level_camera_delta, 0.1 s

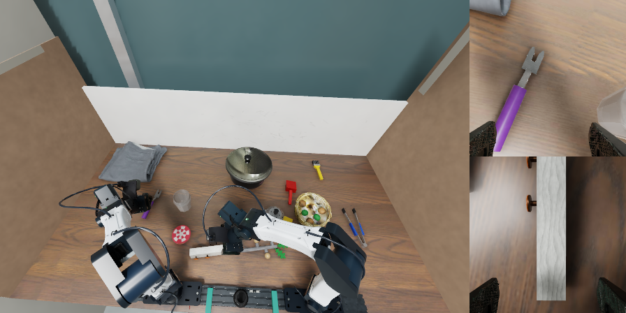R -25 787 242, -44 90 -6, -12 1 99, 62. L -369 737 405, 5 72 69, 98 -18 12, 59. Camera 882, 2 74 67, 100 -2 0

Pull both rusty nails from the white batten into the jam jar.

R500500500500500500499 L495520508511521509499
